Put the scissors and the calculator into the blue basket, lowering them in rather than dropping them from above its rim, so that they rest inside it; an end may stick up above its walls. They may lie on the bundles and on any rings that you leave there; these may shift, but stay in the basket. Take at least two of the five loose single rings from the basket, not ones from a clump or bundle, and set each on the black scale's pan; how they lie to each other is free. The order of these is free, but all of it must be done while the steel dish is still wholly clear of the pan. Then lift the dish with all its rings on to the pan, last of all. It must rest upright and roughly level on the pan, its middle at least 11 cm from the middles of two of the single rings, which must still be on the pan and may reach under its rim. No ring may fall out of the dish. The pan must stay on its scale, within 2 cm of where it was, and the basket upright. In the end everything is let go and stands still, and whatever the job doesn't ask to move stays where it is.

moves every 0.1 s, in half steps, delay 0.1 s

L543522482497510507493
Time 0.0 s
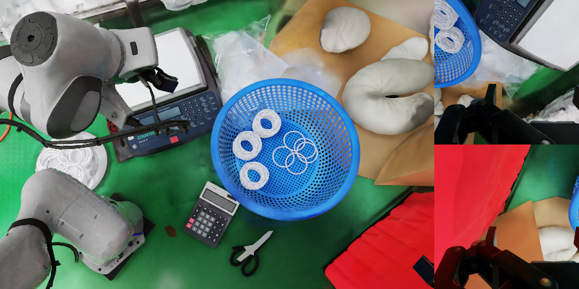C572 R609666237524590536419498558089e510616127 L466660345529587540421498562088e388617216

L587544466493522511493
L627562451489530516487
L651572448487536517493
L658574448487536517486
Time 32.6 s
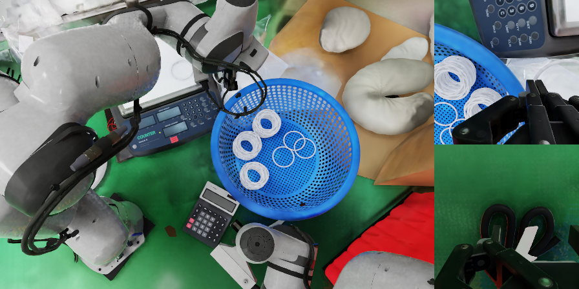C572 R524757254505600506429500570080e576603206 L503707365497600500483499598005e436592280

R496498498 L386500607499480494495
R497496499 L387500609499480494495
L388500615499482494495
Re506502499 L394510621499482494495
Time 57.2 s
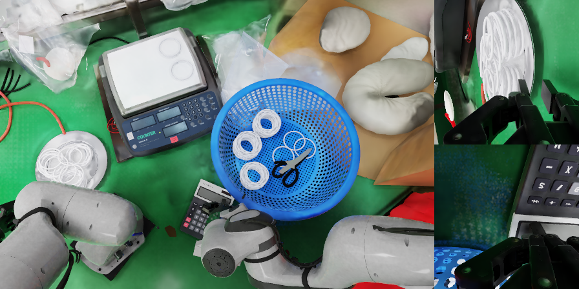C572 R504753282504588548403493522001e589622224 L357747284548550572472587459024e395619210

R509500492
R505478482
R502458470
R502434458496506500500e515460441
R506422446490512499500e517452426
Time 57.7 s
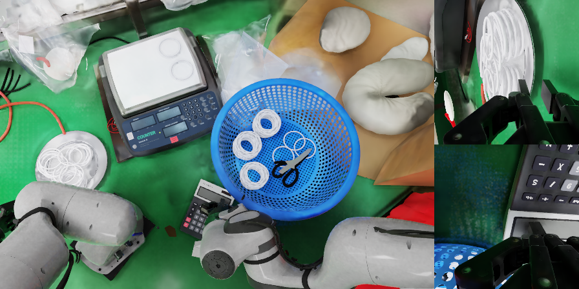C572 R502750282503587549403491522001e589621222 L357747284548550572472587459024e395619210

R513406438478526502500
R517398433467536504500
R521394440461544506500
R523394446456548509500
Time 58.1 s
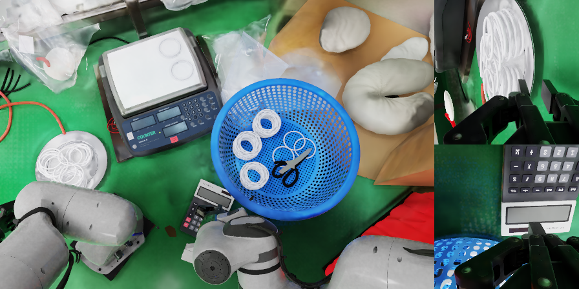C572 R500735275504592540408488537001e592616212 L357747284548550572472587459024e395619210

R526402458454550513500
R524402471451552516500
R525402480449552520500
R522402482447552521500
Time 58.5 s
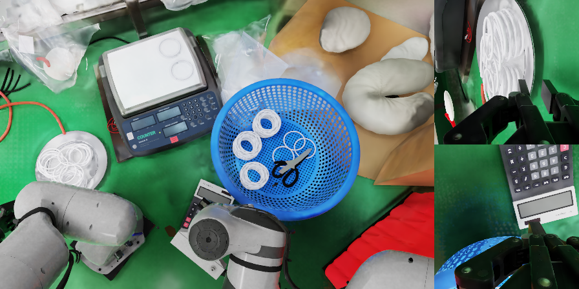C572 R503720271507598520424492564001e596614204 L357747284548550572472587459024e395619210

R516428480460534518500e538530488
R511456479472516513500e528522492
R507478474481504507500
R507490470485498502500
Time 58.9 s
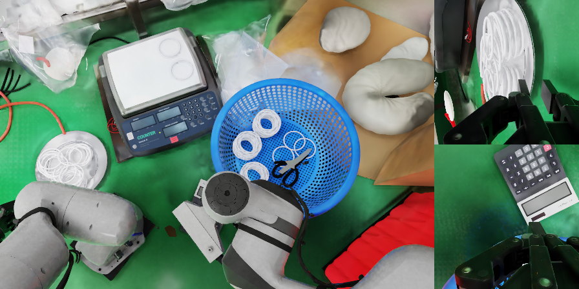C572 R504711273501600505438497579001e600617203 L357747284548550572472587459024e395619210

R508492471487496501500
R507492474488496500500
R506490480491494501500
R504492488494496501500
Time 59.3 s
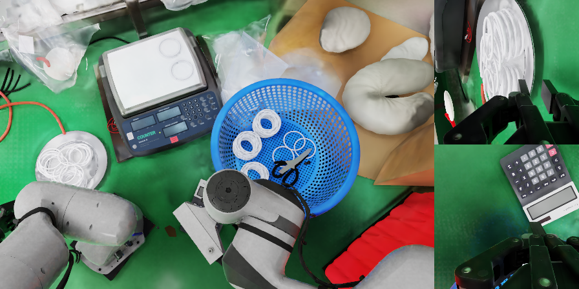C572 R505711270501600501438500579001e600617203 L357747284548550572472587459024e395619210

R504494495
hold
hold
hold
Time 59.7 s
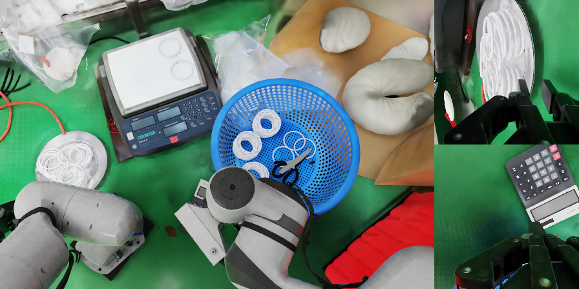C572 R505710269500600499437501578001e601618203 L357747284548550572472587459024e395619210

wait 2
R503496505e497494495
R513482518504506500500e491482482
R527460535508512497500e481464462
R545434557514520496500e466444439
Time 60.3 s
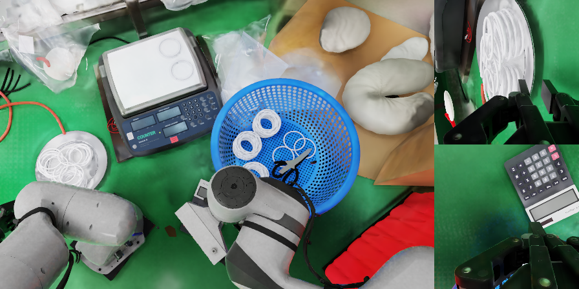C572 R505708270499600499438500578001e601618201 L357747284548550572472587459024e395619210

R560412573517528494500e445420419
R567398583521532489500e415402407
R565392589522534486500e386390404
R556396593523534483500e353384413
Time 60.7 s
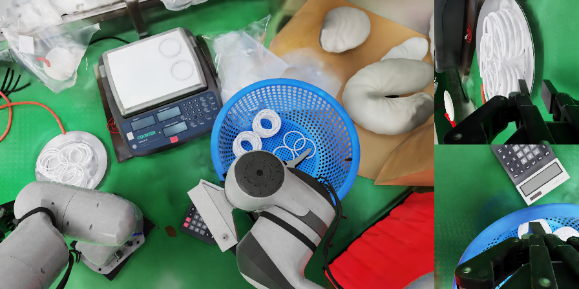C572 R514694278499600506449494586001e598611190 L357747284548550572472587459024e395619210

R542410597522534482500e325386428
R528432598518534479500e301396455
R514460602513532480500e287412485
R500494606507528481500e284432520
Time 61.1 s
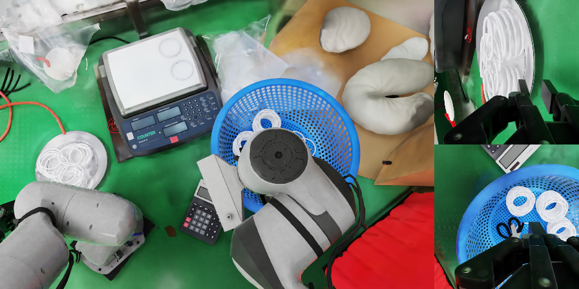C572 R520677288504599515464487592001e581598178 L357747284548550572472587459024e395619210

R490530612501526483500e290452556
R485566616495524489500e307476588
R483594617490522495500e330496614
R484616614487520501500e361514628
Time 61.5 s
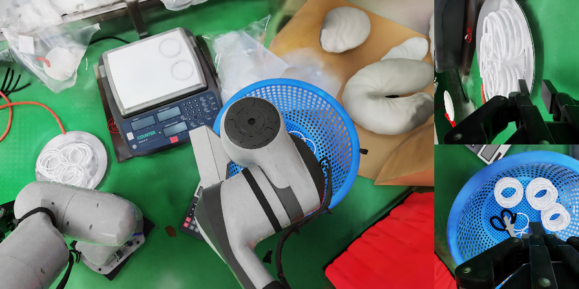C572 R517677299510598514476488596001e556591181 L357747284548550572472587459024e395619210

R487626607485518507500e392528636
R490628596486518511500e421536634
R492620585487516513500e447540623
R494606573490514514500e468540607
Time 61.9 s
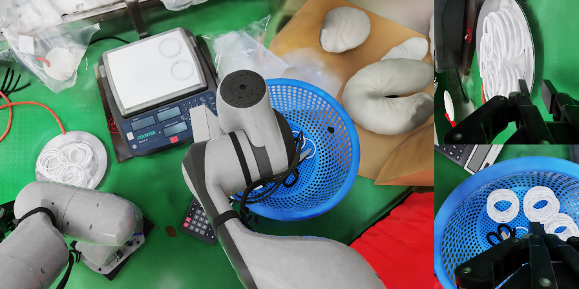C572 R514694310506600505485496599001e540593196 L357747284548550572472587459024e395619210

R496584561493512511500e483536589
R499560548496510509500e491528565
R502534537500506504500e495518541
R503518527
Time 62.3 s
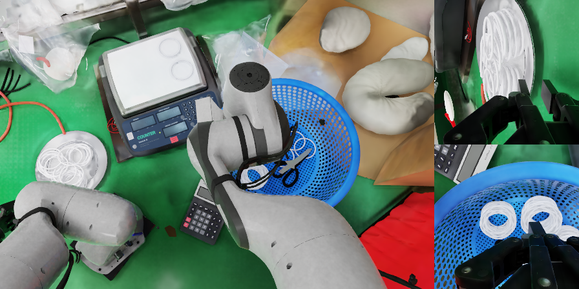C572 R513706316501600499491501600001e537597207 L357747284548550572472587459024e395619210

R502510522
R504508518
R506510517
R507512515
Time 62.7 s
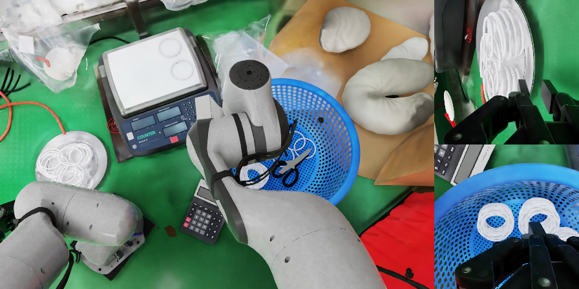C572 R513706317500600499491501600001e537598209 L357747284548550572472587459024e395619210

R507512515
R505510511
R501506506
R499502503
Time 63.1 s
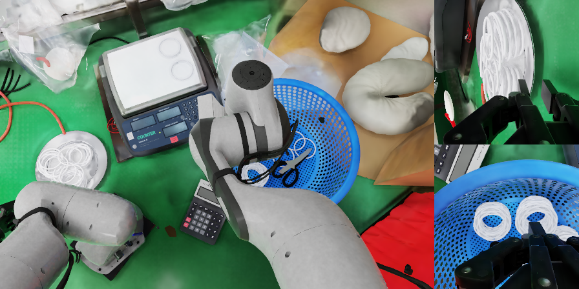C572 R514708319500600500492500600001e537598209 L357747284548550572472587459024e395619210

hold
hold
hold
hold
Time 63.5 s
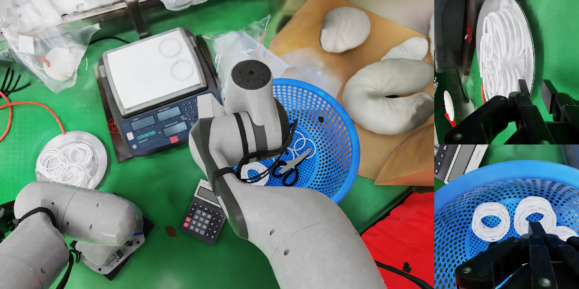C572 R513708319500600500492500600001e537598210 L357747284548550572472587459024e395619210

hold
R466498476505498497500
R432498455512496493500
R402498434519494488500
R390496415523492483500
R400508405526492481500
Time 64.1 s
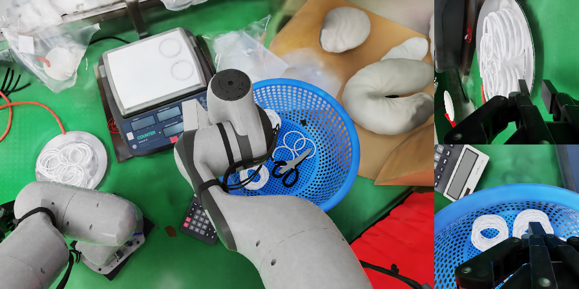C572 R503708317502600505489495599001e535598208 L357747284548550572472587459024e395619210

R413518403529492482500
R446546411529492482500
R473568420527492483500
R495586432525492484500
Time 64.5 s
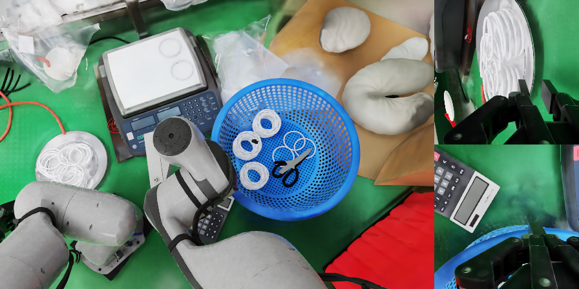C572 R487712305510598518483484597001e533596201 L357747284548550572472587459024e395619210

R507594439525492487500
R511598450521492489500
R512600459520494490500
R521594484513496494500
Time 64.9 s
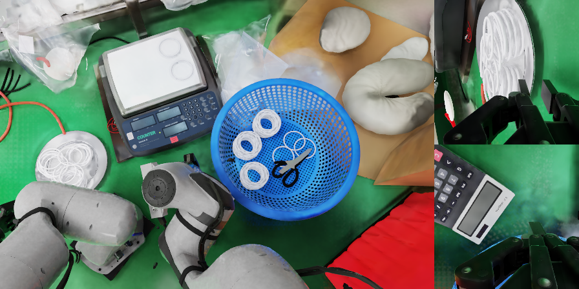C572 R487726298517594530478474594001e531596202 L357747284548550572472587459024e395619210

R528586506508498497500
R523558514
R516532511
R504512507
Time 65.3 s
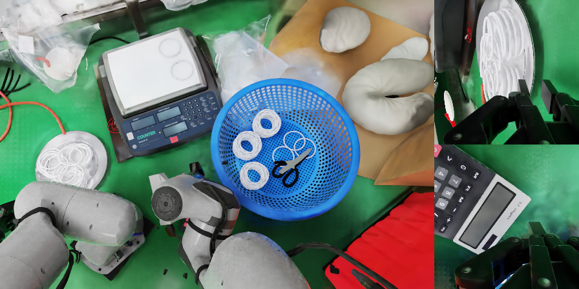C572 R490738297518593533477472593001e528599207 L357747284548550572472587459024e395619210

R499500506
R498498504
hold
hold
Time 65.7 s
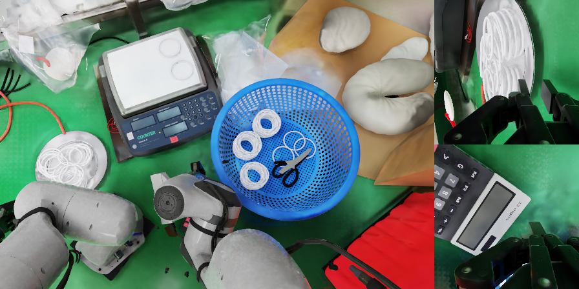C572 R491738298518593533477471593001e528599208 L357747284548550572472587459024e395619210

hold
hold
hold
hold
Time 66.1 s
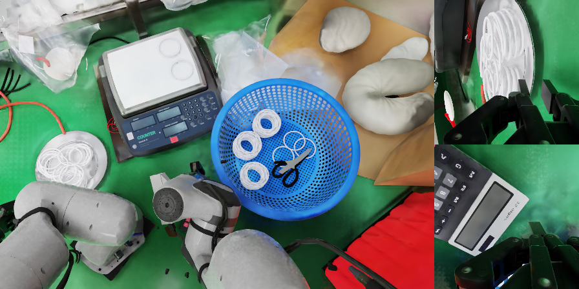C572 R490738298518592535476470592001e527599208 L357747284548550572472587459024e395619210

hold
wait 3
R505524511501492494500
R510548524502486492500
R513562532502486492500
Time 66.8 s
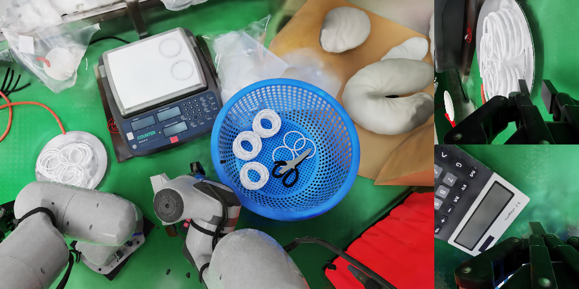C572 R491739298518592535474470592001e527600209 L357747284548550572472587459024e395619210

R510566539501490494500
R504560540502494496500
R501550539
R496532531
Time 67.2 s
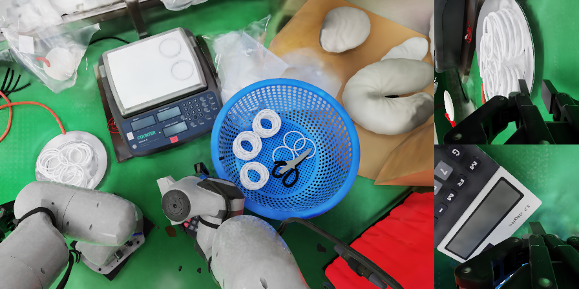C572 R494749301519591536468471590001e524604215 L357747284548550572472587459024e395619210

R492516524e476518515
R491504520e483510506
R491498515
R491498513
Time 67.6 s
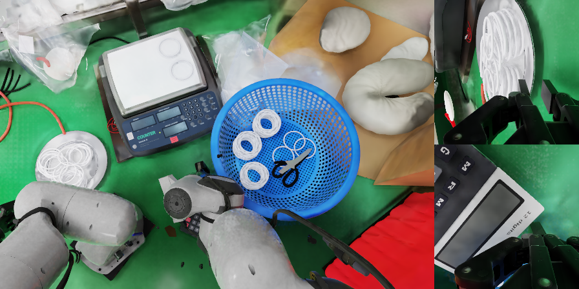C572 R494752303519591537467470590001e521607218 L357747284548550572472587459024e395619210

R493498511
R492500498
R488504484
R483504466499498498500
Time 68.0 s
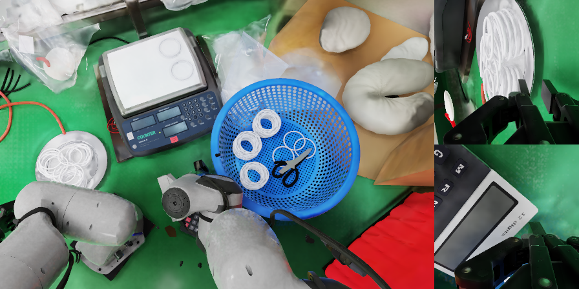C572 R493751304519591538467469589001e521607217 L357747284548550572472587459024e395619210

R482504452498494497500
R484502441496488493500
R484502430495486492500e489484464
R485504415494482490500e489480460
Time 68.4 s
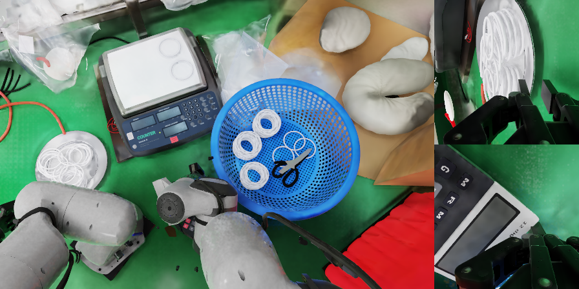C572 R490751302518590539465469588000e519607216 L357747284548550572472587459024e395619210

R483504405491480489500
R484508399490478488500
R500500500500500500500
R500500500500500500500
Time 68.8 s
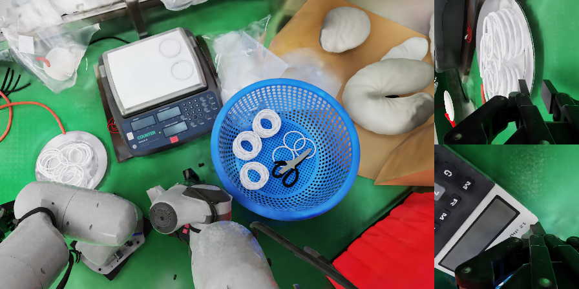C572 R486750298518590540459470586000e517606213 L357747284548550572472587459024e395619210

R503502505
R504502502
hold
hold
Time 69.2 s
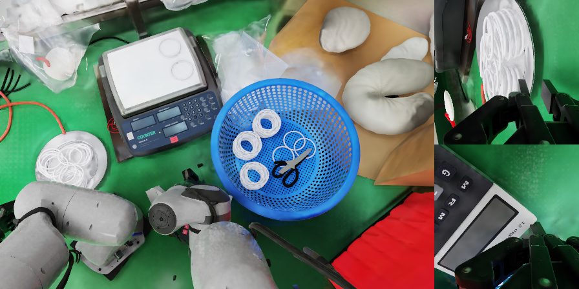C572 R486750298518590540460469586000e517606213 L357747284548550572472587459024e395619210

R502486499
R501468497
R502460499491508501500
R504454500482514502500
R510460501469522503500
R513468501457528503500
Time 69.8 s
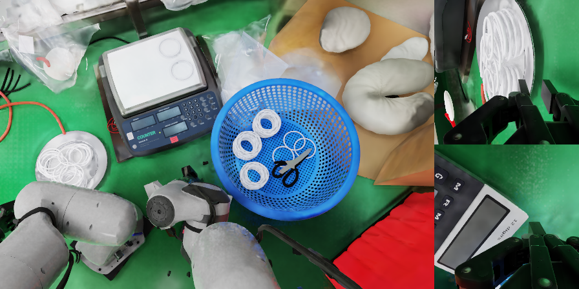C572 R485747299518592536466472590000e519605213 L357747284548550572472587459024e395619210

R513476501451530505500
R508484502447532505500
R502490503445532506500
R496498505444532509500
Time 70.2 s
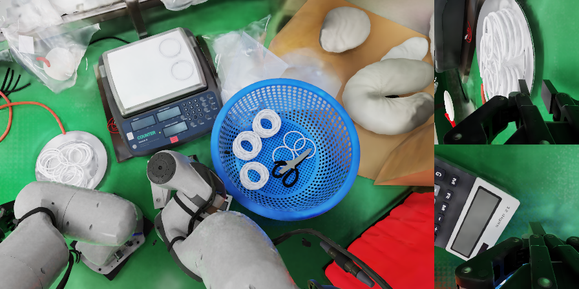C572 R487743300520597512485491598000e522605215 L357747284548550572472587459024e395619210

R492504503459522507500
R488508500473510505500
R487508491482500502500
R488502484485498502500
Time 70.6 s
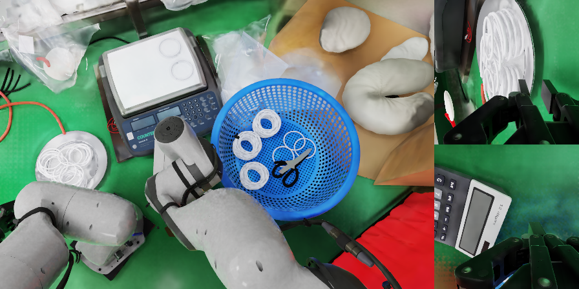C572 R488744303518598494498506600000e522609221 L357747284548550572472587459024e395619210

R490496480488496503500
R494492483488496503500
R497492488492496503500
R500494493
